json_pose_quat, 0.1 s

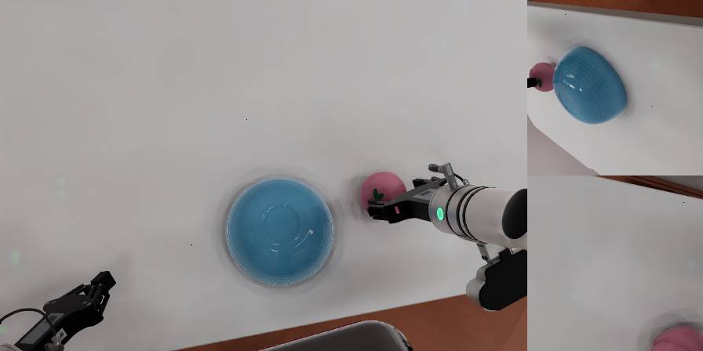R 280 -174 67, 32 20 -93, -25 96 12, 61. L 235 206 124, 57 -63 -53, 19 73 -66, 0. Camera 109 36 1068, 22 -4 -97, -18 -98 0
{"right": {"position": [0.280, -0.174, 0.067], "rotation": [0.175, -0.114, 0.975, 0.082], "gripper": 0.061}, "left": {"position": [0.235, 0.206, 0.124], "rotation": [0.317, -0.023, 0.874, -0.368], "gripper": 0.000}}

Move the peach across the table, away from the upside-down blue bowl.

{"right": {"position": [0.282, -0.171, 0.055], "rotation": [0.172, -0.111, 0.975, 0.084], "gripper": 0.062}}
